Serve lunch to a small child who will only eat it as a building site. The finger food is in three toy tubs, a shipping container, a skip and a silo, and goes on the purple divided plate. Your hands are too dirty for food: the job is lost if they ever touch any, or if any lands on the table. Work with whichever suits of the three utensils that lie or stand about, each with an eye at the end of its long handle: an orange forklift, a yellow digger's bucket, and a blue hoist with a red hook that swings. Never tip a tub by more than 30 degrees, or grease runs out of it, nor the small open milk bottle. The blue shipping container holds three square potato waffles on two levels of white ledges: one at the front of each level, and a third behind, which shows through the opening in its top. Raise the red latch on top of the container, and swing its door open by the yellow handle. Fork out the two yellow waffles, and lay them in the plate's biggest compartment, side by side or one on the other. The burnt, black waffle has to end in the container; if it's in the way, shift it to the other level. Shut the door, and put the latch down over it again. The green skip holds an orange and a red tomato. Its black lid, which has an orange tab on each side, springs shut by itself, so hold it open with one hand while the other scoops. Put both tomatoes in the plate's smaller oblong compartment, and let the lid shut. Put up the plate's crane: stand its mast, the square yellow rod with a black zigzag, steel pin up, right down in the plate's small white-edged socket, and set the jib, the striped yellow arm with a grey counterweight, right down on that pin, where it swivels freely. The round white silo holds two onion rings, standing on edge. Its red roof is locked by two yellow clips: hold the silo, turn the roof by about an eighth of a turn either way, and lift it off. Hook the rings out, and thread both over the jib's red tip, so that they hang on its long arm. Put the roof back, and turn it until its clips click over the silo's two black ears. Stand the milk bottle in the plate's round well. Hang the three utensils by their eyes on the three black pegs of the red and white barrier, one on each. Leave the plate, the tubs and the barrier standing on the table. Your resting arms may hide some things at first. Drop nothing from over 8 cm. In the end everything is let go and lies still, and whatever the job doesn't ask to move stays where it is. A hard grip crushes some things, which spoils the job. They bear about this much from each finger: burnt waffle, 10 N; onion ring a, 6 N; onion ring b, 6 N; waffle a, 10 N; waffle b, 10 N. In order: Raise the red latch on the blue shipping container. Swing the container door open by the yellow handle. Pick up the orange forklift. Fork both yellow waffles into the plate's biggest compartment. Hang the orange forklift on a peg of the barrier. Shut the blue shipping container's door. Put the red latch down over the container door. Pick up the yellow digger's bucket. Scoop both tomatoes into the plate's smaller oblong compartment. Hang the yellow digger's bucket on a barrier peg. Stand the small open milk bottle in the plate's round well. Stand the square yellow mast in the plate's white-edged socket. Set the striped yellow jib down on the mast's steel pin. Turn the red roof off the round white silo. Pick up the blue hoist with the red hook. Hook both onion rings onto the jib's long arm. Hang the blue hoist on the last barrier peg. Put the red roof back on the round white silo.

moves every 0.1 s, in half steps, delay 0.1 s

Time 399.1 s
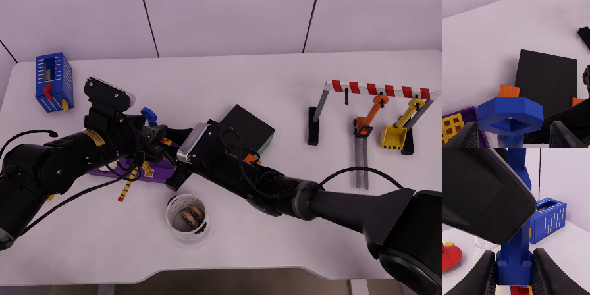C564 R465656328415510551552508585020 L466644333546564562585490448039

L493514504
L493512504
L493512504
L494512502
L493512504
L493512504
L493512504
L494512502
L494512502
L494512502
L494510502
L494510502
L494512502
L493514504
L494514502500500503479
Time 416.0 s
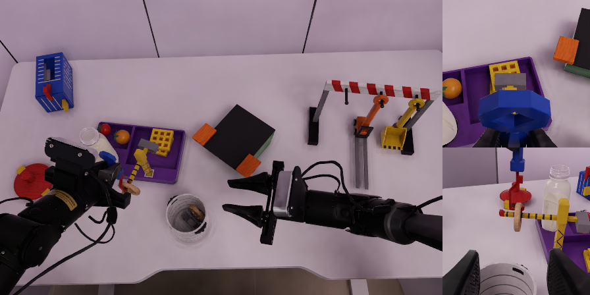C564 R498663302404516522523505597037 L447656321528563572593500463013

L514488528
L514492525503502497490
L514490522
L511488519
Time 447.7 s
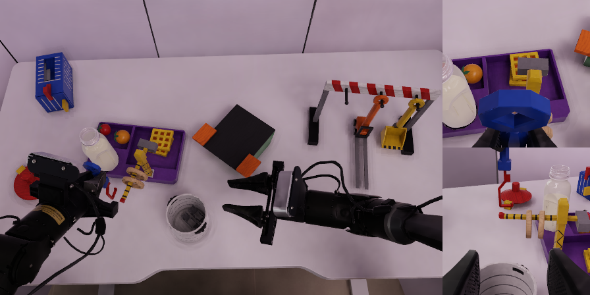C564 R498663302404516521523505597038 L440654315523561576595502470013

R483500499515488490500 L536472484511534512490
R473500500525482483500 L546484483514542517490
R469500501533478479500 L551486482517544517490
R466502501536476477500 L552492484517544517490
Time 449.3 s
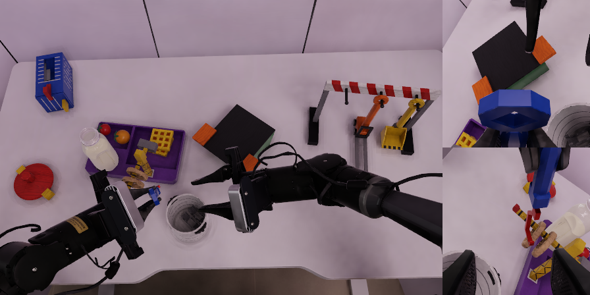C564 R486663304408540503482453586042 L469655304561555557532548418013

R495502504 L522516494502516506490
R495502504 L520514496502514506490
R495502504 L519514494502514506490
R495502504 L517514495502512506490
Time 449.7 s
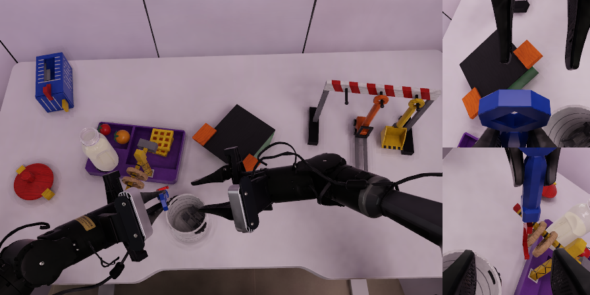C564 R486663304408540503482453586042 L471656303563556553525551417013

R494502505 L517514495502512506490
R494502505 L514512495501508504490
R497504505 L509510498
R497504503 L506508500
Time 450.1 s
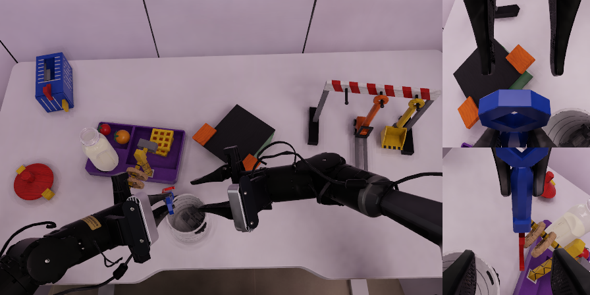C564 R486663304408540503482453586042 L473657302565556551519553418013

R497504503 L503508500
R497504503 L503508500
R497504503 L503506500
R497504503 L503506500
R497504503 L503506500
R498502504 L503506500
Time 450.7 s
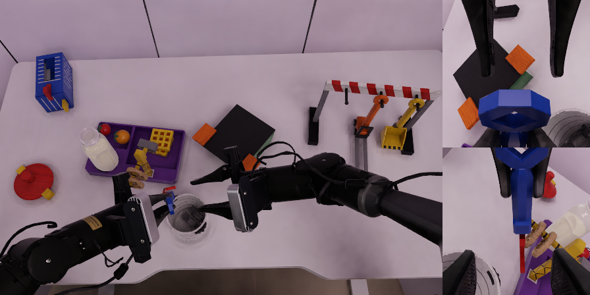C564 R486663304408540503482453586042 L473658302565556551519553418013

R498502504 L503506500
L503506500
L503506500
L502504499
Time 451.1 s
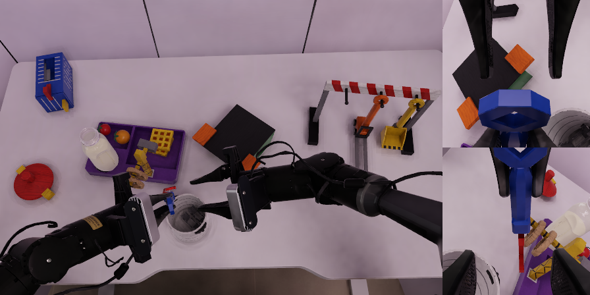C564 R485664304408540503482453586042 L474658303565557551519553417013

hold
hold
hold
R479504500
R462510502503500500500
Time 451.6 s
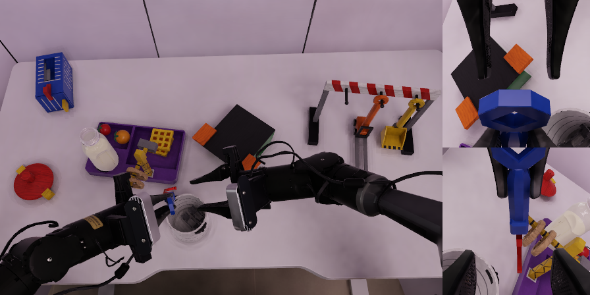C564 R484664304409541502481452586042 L474658303565557551519553417013

R456512504
R460510506
R468506506501504502500
R474504504
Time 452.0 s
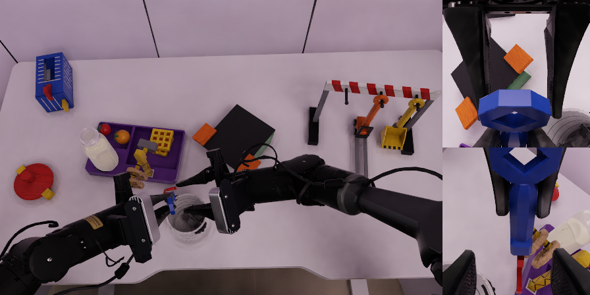C564 R478667304409541503480451585042 L474658303565557551519553417013

R480502504
R483502505
R483502505
R483502505
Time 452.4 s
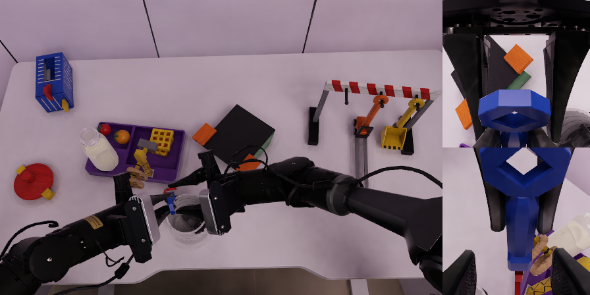C564 R475668305409541503481450584042 L474658303565557551519553417013

R484502503
R490500504
R494498502
R497496503500502503460
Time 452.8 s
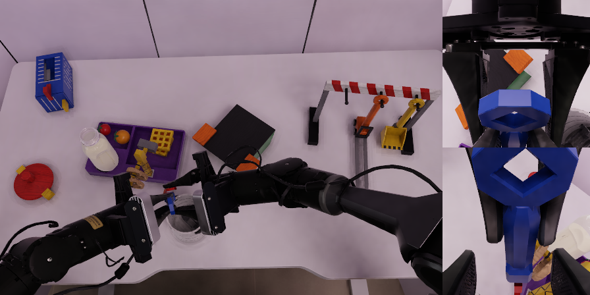C564 R473668305409541504481450584034 L474658302565557551519553417013

R498496504500502503460
R500496503498502501474
R500498500498500501487
R498498501498500501487
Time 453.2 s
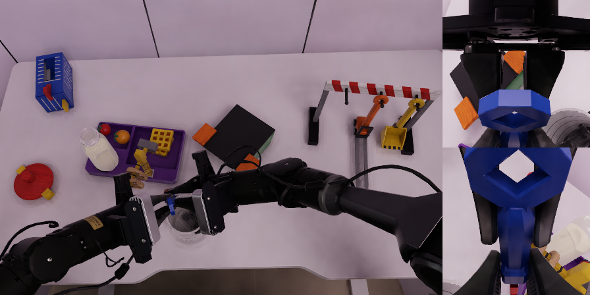C564 R473668305409541504481450584014 L474658302565557551519552417013

R498498501498500501487
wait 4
L501500502500500500523
L503500500500502500523
L482484486500502500517
R500496497 L465466472
R500496497 L450458461497496500500
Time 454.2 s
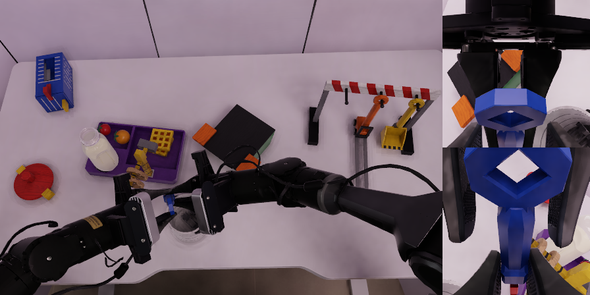C564 R472669305409541504481450584014 L472658301565558549519551416035

R500496497 L445452458499494498500
R518496505493510504490 L441462466495480494500
R533496514487520506490 L441474472494470490500
R553496520481532511490 L442480476491460487500
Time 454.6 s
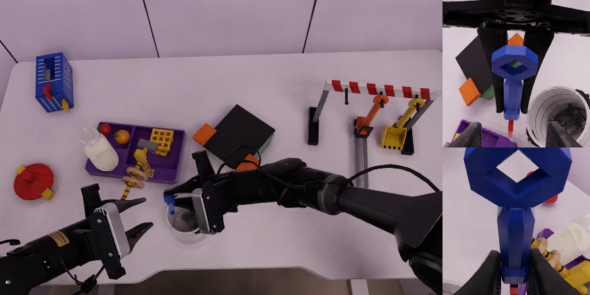C564 R474669305409541506484453587014 L462651295562557554528548417035

R565492528479540513490 L441486478491456487500
R570492532481542514490 L439490479492454485500
R573494535481544514490 L440492480492454485500
R574498536482544513490 L442494479494456484500
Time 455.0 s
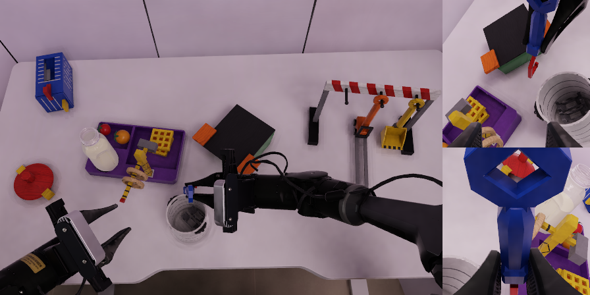C564 R484669309410537522508464593014 L453648292551554567553542426035

R574500536482546513490 L442496479493456483500
R576502535484546512490 L440496480494454481500
R577506533484546512490 L440492483497452481500
R578510535485546510490 L443490483498454480500
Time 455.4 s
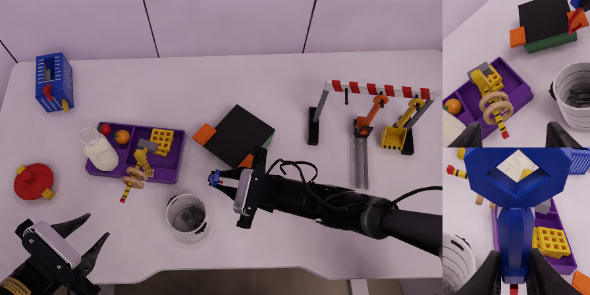C564 R496670315417535543536477590014 L442648289537552577576531443035

R581512535485548510490 L444490482498456480500
R581516535487548509490 L446488484500454479500
R581518535487548509490 L444486482500454479500
R584520535488548508490 L444482482501454477500
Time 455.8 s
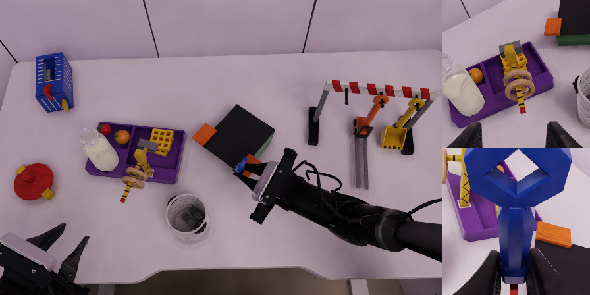C564 R507674320429537560560487579014 L434647286524550583591519463035

R586520534488548505490 L444482482503454479500
R587520536488548505490 L446482484503454479500
R587522536488548505490 L446482484501454477500
R588524534490548504490 L450482483503458479500
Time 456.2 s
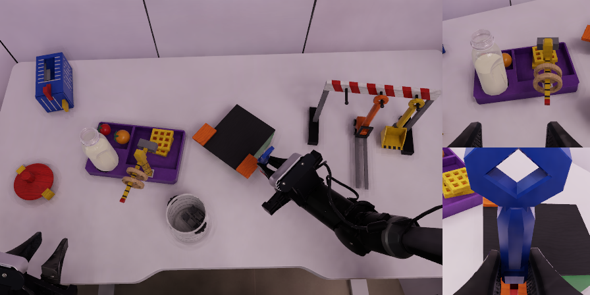C564 R518677325443539573577494563014 L427646284511549586598508483035

R589526531489550502490 L453482483503462482500
R589530531489550502490 L467484489504474489500
R590534530487550501490 L481486493505486496500
R589534529489550499490 L488488495506494500500
